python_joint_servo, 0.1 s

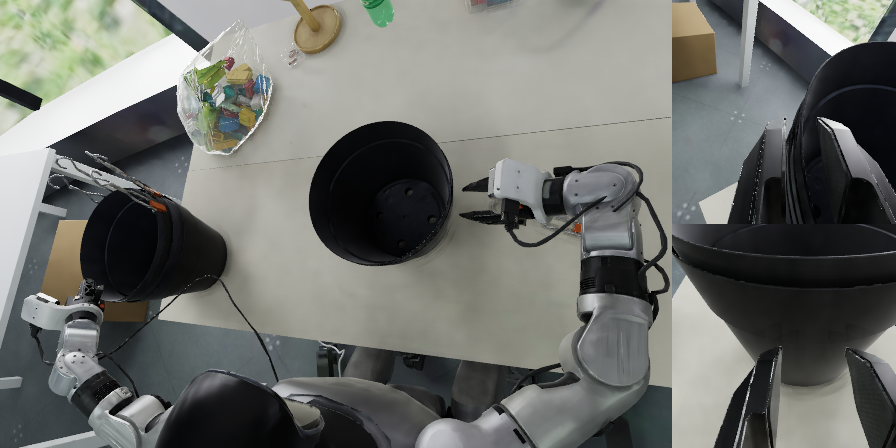R joints -63 -56 55 44 61 -11 86, 328 -116 137, 3 95 -31, 100 -3 0, 34. L joints 47 77 78 35 -90 41 4, 126 601 230, 56 73 -38, 83 -51 24, 16. Camera 155 -204 718, 20 46 -87, 13 -89 -44
right.servo_j([-1.096, -0.973, 0.959, 0.772, 1.072, -0.187, 1.497])
right.gripper.move(0.034)
left.servo_j([0.829, 1.338, 1.364, 0.607, -1.563, 0.722, 0.077])
left.gripper.move(0.016)

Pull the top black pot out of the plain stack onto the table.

left.servo_j([0.911, 1.365, 1.547, 0.547, -1.603, 0.836, 0.111])
left.gripper.move(0.017)
